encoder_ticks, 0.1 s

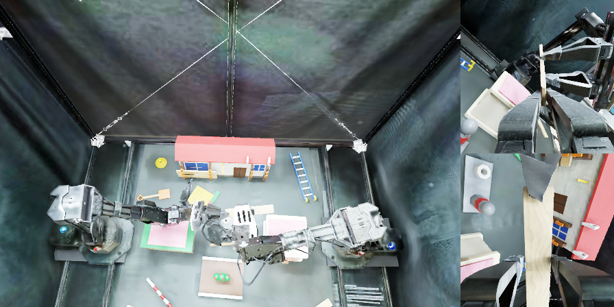R joints 12 13 -11 -39 100 3, 46 -68 248, 67 -7 -74, 74 16 65, 28. L joints 7 2 51 2 -62 -50, 47 4 228, 8 -99 14, -67 5 74, 5. Camera -216 4 1238, 43 -1 -90, 2 -100 2
2188,2199,1926,1599,3182,2082,28,2133,2073,2624,2073,1338,1481,5

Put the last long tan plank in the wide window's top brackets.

2196,2203,1909,1599,3195,2081,38,2133,2073,2623,2073,1339,1482,0
